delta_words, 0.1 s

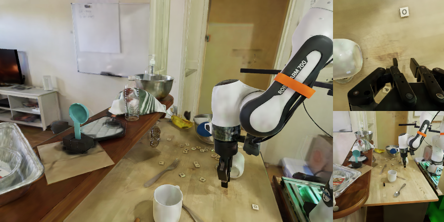R 228 439 538, 13 99 -7, -47 0 -88, 30. Camera 497, 2 34 94, 100 -5 0

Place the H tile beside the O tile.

R left 78 down 8 away 53 tipaway 4 cw 21 tipleft 3 open 10
